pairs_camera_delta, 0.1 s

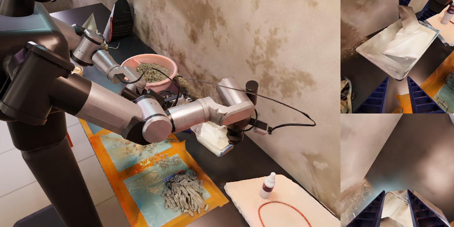R 255 95 1001, 29 48 83, -29 87 -40, 43. L 80 59 1046, 83 49 28, -13 64 -75, 37. Camera 839, 0 -73 -68

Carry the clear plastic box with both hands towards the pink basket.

R: position x=-10 y=+0 z=+7 rotation rx=+0.4 ry=-1.2 rz=+0.8 grip=-1 | L: position x=+3 y=+0 z=-13 rotation rx=-0.5 ry=+1.5 rz=-0.1 grip=-1
